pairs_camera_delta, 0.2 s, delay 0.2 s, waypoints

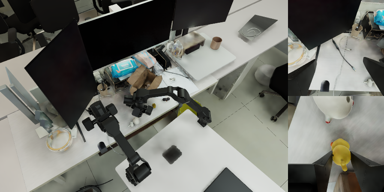R -34 99 1374, -4 39 92, -92 -37 12, 29. L -262 103 1064, -45 -12 89, 80 -50 33, 85. Camera 1230, 0 -57 -82

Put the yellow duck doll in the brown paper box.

R: position x=-7 y=-20 z=-69 rotation rx=-4.0 ry=-1.1 rz=+15.5 grip=-6 | L: position x=+0 y=+0 z=+0
